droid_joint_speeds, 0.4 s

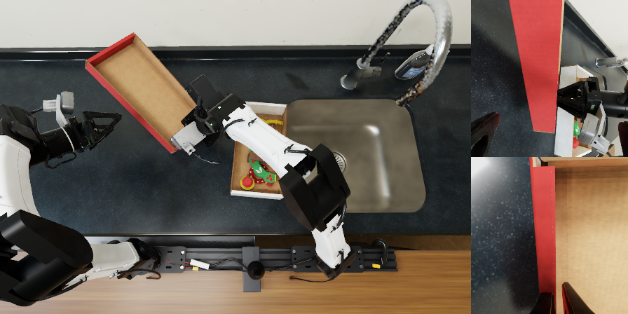R joints 41 125 100 -38 -22 -96, 357 136 78, 6 55 -83, 61 64 47, 8. L joints 37 94 75 -67 62 22, 331 310 206, 55 -69 -47, -7 -60 80, 93. Camera 90 1 780, 26 1 -96, 0 -100 -1

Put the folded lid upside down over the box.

[-0.01, -0.01, -0.01, 0.02, -0.02, 0.00, 1.00, 0.00, 0.00, 0.00, 0.01, 0.00, -0.01, 0.03]
